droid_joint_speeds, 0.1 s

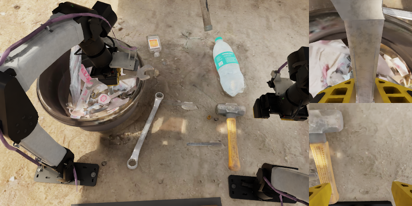R joints -3 70 57 -73 -1 -4, 197 -320 131, 7 1 -100, 0 -100 -1, 68. L joints -20 93 83 -75 15 72, 273 168 166, -1 -27 -96, -100 3 1, 18. Camera -113 12 734, 48 4 -88, 8 -100 -1

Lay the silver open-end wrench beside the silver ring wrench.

[0.00, 0.00, 0.00, 0.00, 0.00, 0.00, 0.28, 0.05, -0.19, 0.23, -0.32, 0.04, -0.30, 1.00]
